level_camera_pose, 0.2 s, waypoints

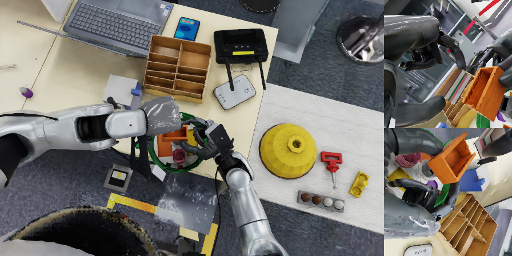R -25 826 229, -99 10 -1, -1 0 100, 39, tips 68 125 83, 20 164 114, 8 114 53, -11 115 52, -33 111 53. L -75 768 235, -5 94 33, -100 -4 -3, 45, tips 50 -105 101, 14 -153 118, -6 -101 57, -21 -103 55, -45 -99 55. Camera 1002, 0 96 29, 100 0 0
R494706307401510499499500600039t500500500i500500500m500500500r500500500l500500500 L481692309495594533400496497045t500500500i500500500m500500500r500500500l500500500

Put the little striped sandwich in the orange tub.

R494706307401510499499500600000 L486695307495595532400497493043
